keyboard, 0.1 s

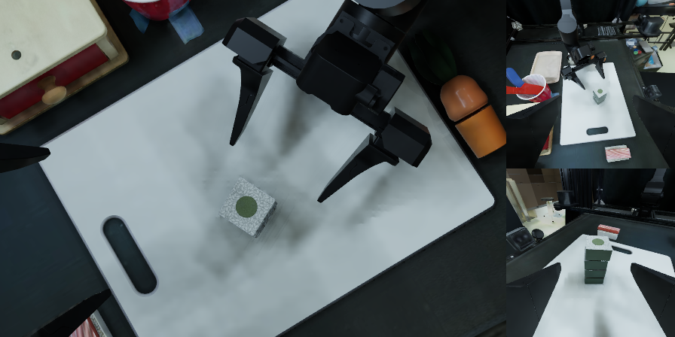R 27 614 58, -52 33 -79, -84 0 54, 86. L -112 417 0, 69 65 31, 42 -1 -91, 86. Camera 702, 0 100 8, 100 0 0

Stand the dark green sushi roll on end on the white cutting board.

esc
